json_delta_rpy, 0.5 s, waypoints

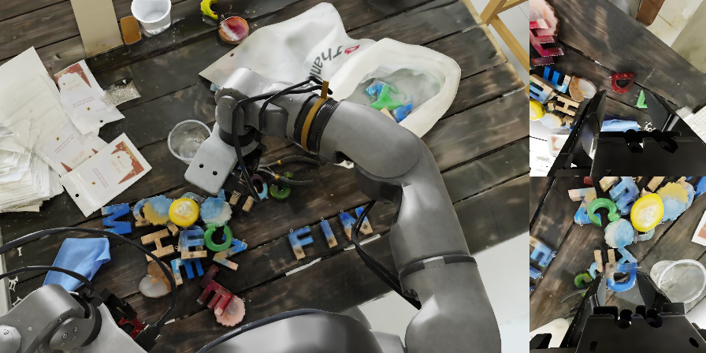R 310 -28 51, -15 18 -97, 77 64 0, 41. L 147 193 60, -10 -5 -99, -51 86 1, 51. Camera 84 4 701, 30 -11 -95, -34 -94 0

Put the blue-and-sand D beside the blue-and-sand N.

{"right": {"position": {"x": -58.3, "y": -58.8, "z": 2.7}, "rotation": {"roll": 0.3, "pitch": 0.1, "yaw": -12.7}, "grip": 0.00}, "left": {"position": {"x": 51.3, "y": -10.6, "z": -4.3}, "rotation": {"roll": -1.6, "pitch": 1.5, "yaw": 16.5}}}
